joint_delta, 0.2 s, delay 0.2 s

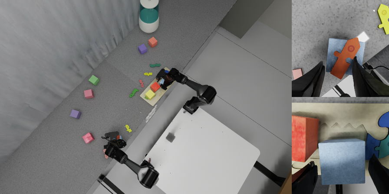R joints 0 79 -56 1 64 3, 252 -295 45, 16 0 -99, 0 -100 0, 79. L joints 5 79 -61 -10 67 49, 267 276 71, 21 -14 -97, -69 -72 -5, 43. Camera 80 183 1365, 17 -22 -96, -79 -61 0

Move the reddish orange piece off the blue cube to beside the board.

R502501502499499501496 L499502503500500500497
